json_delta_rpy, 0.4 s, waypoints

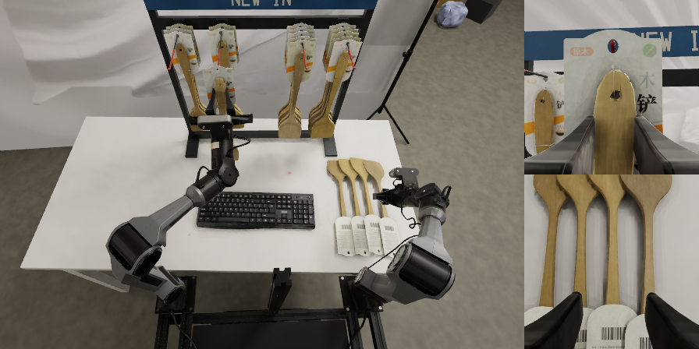R 281 -405 153, 45 7 -89, 0 -100 -8, 44. L 422 132 478, 93 5 37, 6 -100 -1, 27. Camera -146 24 1016, 51 0 -86, 0 -100 0

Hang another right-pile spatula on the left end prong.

{"right": {"position": {"x": 45.3, "y": -24.4, "z": -28.7}, "rotation": {"roll": 4.7, "pitch": -4.1, "yaw": 0.6}, "grip": 0.44}, "left": {"position": {"x": 3.9, "y": 0.3, "z": -1.1}, "rotation": {"roll": 0.0, "pitch": 0.0, "yaw": 0.5}, "grip": 0.00}}
